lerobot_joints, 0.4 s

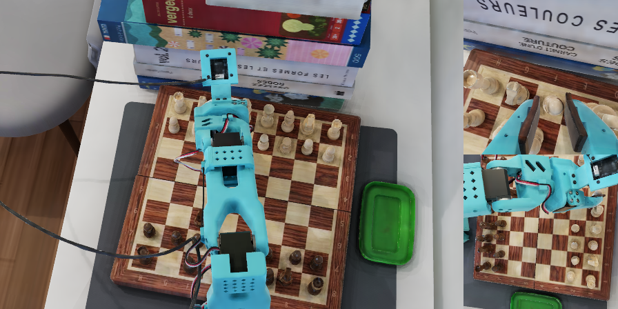R joints -11 14 11 23 -88, 312 48 75, 69 13 -71, 19 -98 1, 15. Camera -83 12 831, 39 3 -92, 12 -99 2
{"j1.pos": -10.7, "j2.pos": 13.6, "j3.pos": 11.0, "j4.pos": 22.5, "j5.pos": -87.6, "grip.pos": 13}

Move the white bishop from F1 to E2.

{"j1.pos": -10.7, "j2.pos": 14.5, "j3.pos": 10.4, "j4.pos": 23.7, "j5.pos": -87.5, "grip.pos": 12}
